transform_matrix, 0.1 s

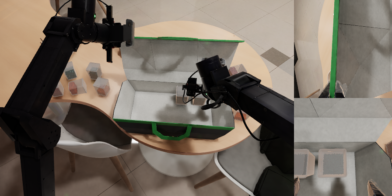R 428 -182 143, 63 -10 -77, -15 -99 1, 74. L 563 103 267, 58 -55 -59, -68 6 -73, 5. Camera 0 -1 704, 57 4 -82, 2 -100 -4
right matrix: 0.762 -0.152 0.629 0.428 -0.112 -0.988 -0.103 -0.182 0.638 0.008 -0.770 0.143; gripper: 0.074
left matrix: -0.440 -0.683 0.583 0.563 -0.830 0.061 -0.555 0.103 0.343 -0.727 -0.594 0.267; gripper: 0.005

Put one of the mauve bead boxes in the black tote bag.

right matrix: 0.796 -0.121 0.593 0.418 -0.093 -0.993 -0.079 -0.251 0.598 0.008 -0.801 0.144
left matrix: -0.440 -0.683 0.583 0.563 -0.830 0.061 -0.555 0.103 0.343 -0.728 -0.593 0.267; gripper: 0.000
